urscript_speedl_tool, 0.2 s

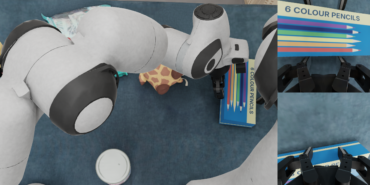R 376 988 327, -35 92 -20, -12 -25 -96, 55. L 255 990 345, 28 93 -25, -12 -23 -97, 56. Camera 1027, 0 95 31, 100 0 0

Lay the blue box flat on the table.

speedl(in_tool([-0.018, 0.010, -0.062, 0.00, 0.00, 0.00]), a=5) # right
rq_move(91) # right
speedl(in_tool([0.019, 0.016, -0.060, 0.00, 0.00, 0.00]), a=5) # left
rq_move(88) # left
